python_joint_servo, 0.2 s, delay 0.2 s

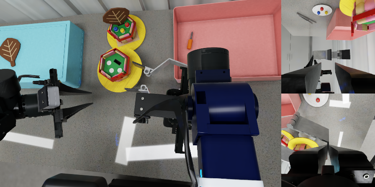R joints 1 103 86 -69 -22 -83, 347 -177 244, 3 42 -91, -100 9 1, 3. L joints -11 102 60 -7 58 46, 370 28 255, 18 -90 -40, 98 19 1, 25. Camera 322 -210 726, 13 21 -97, 3 -98 -21
right.servo_j([0.014, 1.790, 1.507, -1.208, -0.379, -1.452])
right.gripper.move(0.003)
left.servo_j([-0.198, 1.780, 1.056, -0.121, 1.017, 0.802])
left.gripper.move(0.025)

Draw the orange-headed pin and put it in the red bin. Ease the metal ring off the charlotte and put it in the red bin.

right.servo_j([-0.164, 1.981, 1.589, -0.914, -0.336, -1.026])
right.gripper.move(0.000)
left.servo_j([0.027, 1.759, 1.042, -0.153, 0.768, 0.827])
left.gripper.move(0.026)
